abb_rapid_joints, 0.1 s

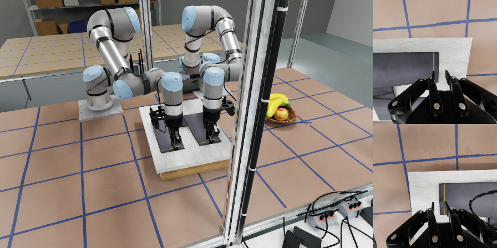R joints 102 -56 79 -114 -90 106, 654 -89 118, -1 0 -100, -100 6 1, 32. L joints -104 -126 -75 -69 90 -101, 664 72 121, -1 0 -100, 100 -5 -1, 33. Camera 1498 -334 815, -78 28 -55, 34 94 0
T_ROB_R: MoveAbsJ [102.5,-56.0,79.1,-114.2,-90.5,106.1], vmax, fine, tool0;
T_ROB_R: g_MoveTo 32.4;
T_ROB_L: MoveAbsJ [-104.1,-126.4,-75.4,-68.6,89.7,-100.9], vmax, fine, tool0;
T_ROB_L: g_MoveTo 33.1;

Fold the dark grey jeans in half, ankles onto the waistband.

T_ROB_R: MoveAbsJ [102.6,-56.1,79.1,-114.2,-90.6,106.2], vmax, fine, tool0;
T_ROB_R: g_MoveTo 32.7;
T_ROB_L: g_MoveTo 33.5;
